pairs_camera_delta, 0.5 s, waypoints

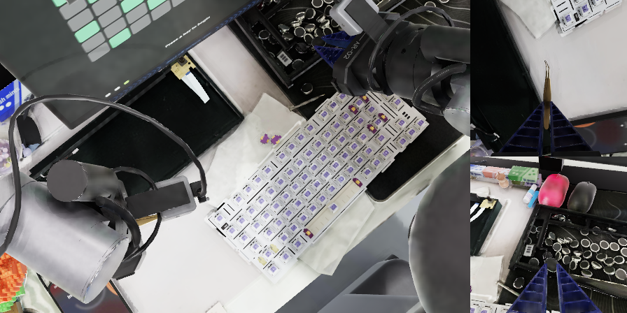R 123 -158 864, -59 -30 75, 61 -78 17, 15. L -139 90 813, 13 7 99, 33 94 -11, 11. Camera 861, 0 -21 -98

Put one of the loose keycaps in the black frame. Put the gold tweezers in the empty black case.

R: position x=-9 y=-49 z=+15 rotation rx=+6.4 ry=-8.3 rz=+1.7 grip=-15 | L: position x=-29 y=-33 z=+7 rotation rx=+5.4 ry=-5.2 rz=-16.4 grip=-11
